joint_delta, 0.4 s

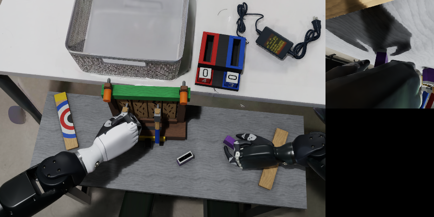R joints -47 -42 75 25 -126 4 -58, 427 -116 -60, 57 45 -69, -73 66 -17, 37, tips -29 82 168, -31 140 177, -32 98 117, -51 101 113, -69 103 108. L joints -25 46 -48 -18 121 -6 1, 439 162 65, 94 4 -34, 3 -100 -2, 15, tips -12 101 167, -14 138 177, 0 104 118, 20 108 119, 38 109 119. Camera 150 50 875, 36 3 -93, 8 -100 0

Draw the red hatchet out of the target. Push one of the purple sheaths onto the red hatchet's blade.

R501501500501499500498498t500500500i500499500 L496504488502495514497485
